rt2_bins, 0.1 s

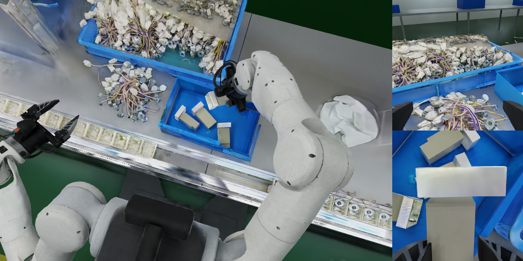R 477 -62 185, 1 25 -97, 82 55 15, 32. L 254 406 262, 89 -37 -28, -38 -92 -1, 80. Camera 100 -56 1114, 24 7 -97, 28 -96 1

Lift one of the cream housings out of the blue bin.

0 124 160 158 157 132 136 195 128 128 128 128 128 128 0
